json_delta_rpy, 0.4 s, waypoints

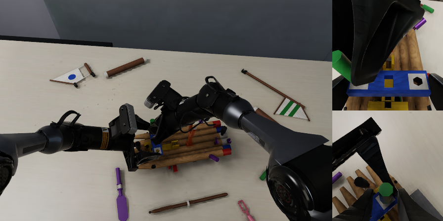R 345 35 119, 12 64 -76, 89 -40 -20, 27. L 308 42 94, 26 -83 -50, -95 -31 1, 83. Camera -8 -31 734, 55 6 -83, 10 -99 0

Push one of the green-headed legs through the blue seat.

{"right": {"position": {"x": 4.8, "y": -13.0, "z": 51.1}, "rotation": {"roll": 5.9, "pitch": -1.1, "yaw": -2.7}, "grip": 0.28}, "left": {"position": {"x": 0.0, "y": 0.1, "z": -0.1}, "rotation": {"roll": 0.0, "pitch": 0.0, "yaw": 0.1}, "grip": 0.44}}
